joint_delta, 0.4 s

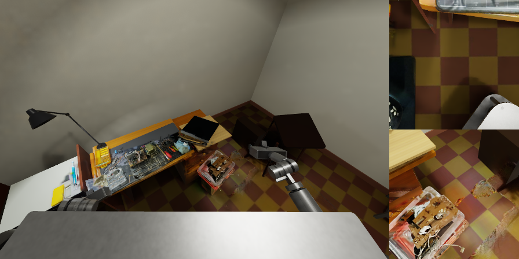R joints 111 -90 72 80 -10 -52 -157, 547 -389 291, 77 1 -64, 0 -100 -3, 82. L joints -66 -98 96 -120 24 78 -38, 278 494 190, 33 24 -91, 59 -81 -1, 82. Torso joints 208. Base. Camera 72 0 951, 69 -1 -73, 0 -100 1

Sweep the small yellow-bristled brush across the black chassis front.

B521500480
